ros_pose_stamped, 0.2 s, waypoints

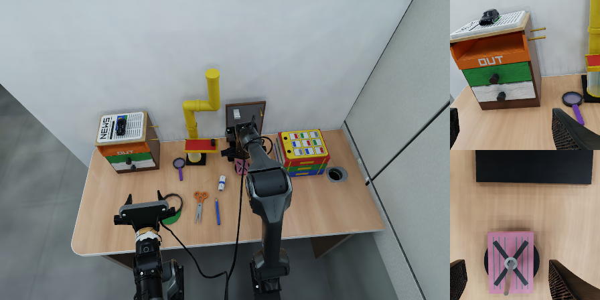R 402 -120 64, 17 0 -99, 4 -100 1, 69. L 211 202 193, 94 21 -29, 16 -97 -20, 78. Camera -118 -34 916, 55 -2 -83, -7 -100 -2
right_pose: {position: {x: 0.4019, y: -0.1201, z: 0.0642}, orientation: {x: 0.996, y: 0.020, z: 0.085, w: 0.003}}
right_gripper: {position: 0.0688}
left_pose: {position: {x: 0.2114, y: 0.2018, z: 0.1929}, orientation: {x: -0.802, y: -0.004, z: -0.584, w: 0.127}}
left_gripper: {position: 0.0776}

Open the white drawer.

right_pose: {position: {x: 0.3999, y: -0.1197, z: 0.0996}, orientation: {x: 0.996, y: 0.021, z: 0.085, w: 0.003}}
right_gripper: {position: 0.0691}
left_pose: {position: {x: 0.2672, y: 0.2358, z: 0.2155}, orientation: {x: -0.795, y: -0.006, z: -0.590, w: 0.140}}
left_gripper: {position: 0.0585}
